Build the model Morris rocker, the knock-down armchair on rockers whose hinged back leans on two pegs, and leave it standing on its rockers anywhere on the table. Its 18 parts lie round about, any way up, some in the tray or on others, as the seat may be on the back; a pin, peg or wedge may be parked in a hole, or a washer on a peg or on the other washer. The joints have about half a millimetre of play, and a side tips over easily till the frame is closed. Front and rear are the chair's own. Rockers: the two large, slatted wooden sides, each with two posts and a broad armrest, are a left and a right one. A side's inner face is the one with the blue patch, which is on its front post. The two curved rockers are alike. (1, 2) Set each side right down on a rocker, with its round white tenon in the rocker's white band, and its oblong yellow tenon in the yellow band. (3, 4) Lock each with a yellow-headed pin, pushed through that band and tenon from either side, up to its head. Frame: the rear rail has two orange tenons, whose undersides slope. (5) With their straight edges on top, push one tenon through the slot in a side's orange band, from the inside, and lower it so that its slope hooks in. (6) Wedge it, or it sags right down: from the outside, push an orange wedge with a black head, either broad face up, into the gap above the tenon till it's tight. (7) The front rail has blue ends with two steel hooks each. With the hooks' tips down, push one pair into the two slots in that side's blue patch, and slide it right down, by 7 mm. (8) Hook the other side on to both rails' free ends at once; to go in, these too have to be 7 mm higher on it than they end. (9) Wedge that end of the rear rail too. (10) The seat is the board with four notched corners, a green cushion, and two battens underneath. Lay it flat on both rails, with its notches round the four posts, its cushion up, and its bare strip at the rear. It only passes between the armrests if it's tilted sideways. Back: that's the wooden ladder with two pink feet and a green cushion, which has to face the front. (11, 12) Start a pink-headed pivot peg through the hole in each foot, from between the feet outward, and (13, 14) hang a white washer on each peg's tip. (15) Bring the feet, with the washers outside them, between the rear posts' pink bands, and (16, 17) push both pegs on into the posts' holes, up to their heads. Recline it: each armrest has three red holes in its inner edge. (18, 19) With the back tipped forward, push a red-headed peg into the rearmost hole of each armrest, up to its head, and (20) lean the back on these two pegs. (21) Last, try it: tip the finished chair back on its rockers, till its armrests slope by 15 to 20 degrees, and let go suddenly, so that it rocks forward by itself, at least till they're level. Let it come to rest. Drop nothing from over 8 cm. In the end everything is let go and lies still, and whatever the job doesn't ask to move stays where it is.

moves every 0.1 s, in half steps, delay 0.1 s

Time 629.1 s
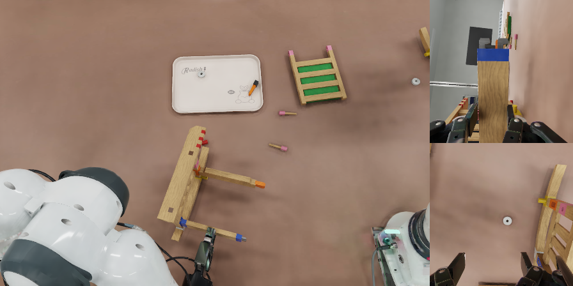C570 R666709400502599484588506547073e638596303 L493738273527510596506599489038e442634263

R588484531488510488500
R590486531490512488500
R586488529490512488500
R584486527490510488500
R580484523490510488500
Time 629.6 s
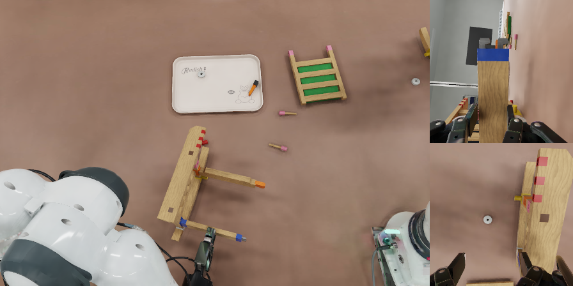C570 R678708407504598482591504541073e641601311 L493738273527510596506599489038e442634263

R568486516490508490500
R560486512490508490500
R554486506490508490500
R548486504490506490500
R546486502492506492500
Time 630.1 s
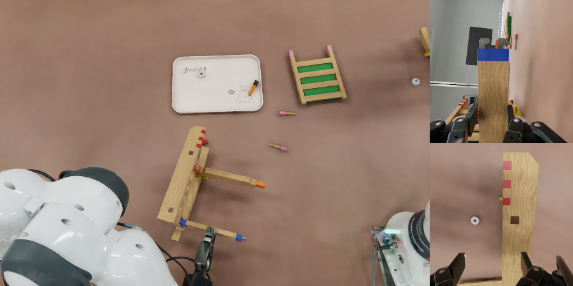C570 R684708411506598480592503539073e642604316 L493738273527510596506599489038e442634263

R546486500492506492500
R546486498492508492500
R546488498492508492500
R540488496492506492500
R534488494492506492500
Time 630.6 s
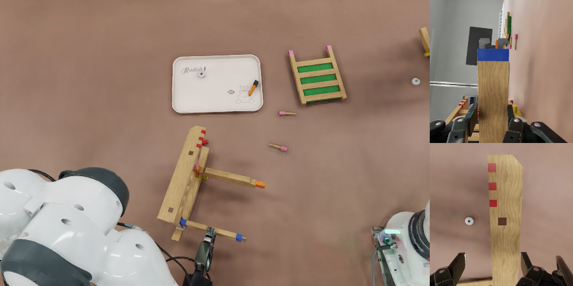C570 R688708413507598480593502537073e643606319 L493738273527510596506599489038e442634263

R530488490492506494500
R528486488492506494500
R528486486492506494500
R526486486492504494500
R522490490494504494500
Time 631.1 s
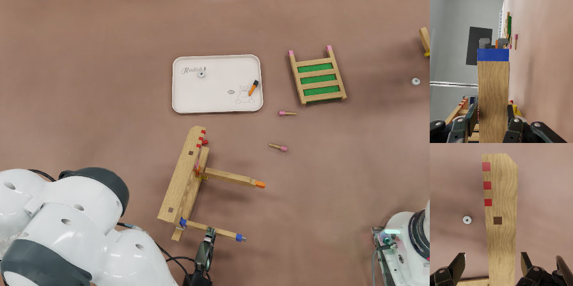C570 R690707412508597477593501537073e644607320 L493738273527510596506599489038e442634263

R514494496496504496500
hold
R496502502
R494502502
R496500500
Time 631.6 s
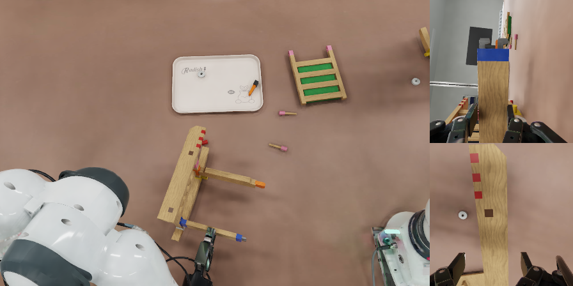C570 R692706412509597475594500535073e645608320 L493738273527510596506599489038e442634263

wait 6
R498506498
R500514496
R500528492
R502538490
R502540490
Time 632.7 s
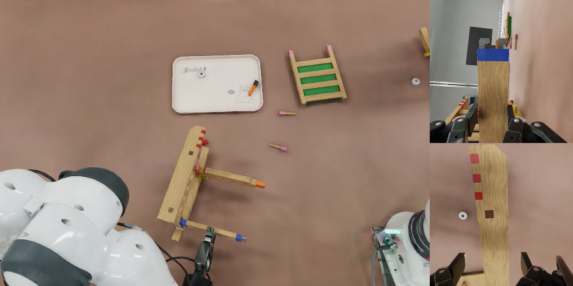C570 R692708411509596475594501535073e645608321 L493738273527510596506599489038e442634263

R502540492
R502538492
R502534494
R502530494
R502530494
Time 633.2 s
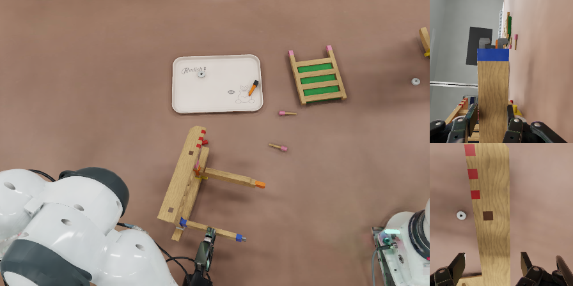C570 R692712410509596474594501535073e645609321 L493738273527509596506599489038e442634263

R502530494
R502528494
R502524494
R502522496
R502518496
